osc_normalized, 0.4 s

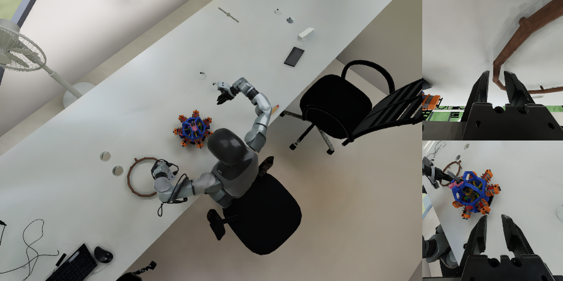R 324 -222 152, 31 69 -65, 66 -65 -38, 24. L 291 249 25, 38 -2 -93, 9 100 2, 25. Camera -76 196 1235, 23 -20 -95, -68 -74 -1

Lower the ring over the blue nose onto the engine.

[0.000, 0.000, 0.000, 0.000, 0.000, 0.000, 0.41, -0.004, -0.002, 0.000, 0.003, -0.002, 0.005, 0.78]
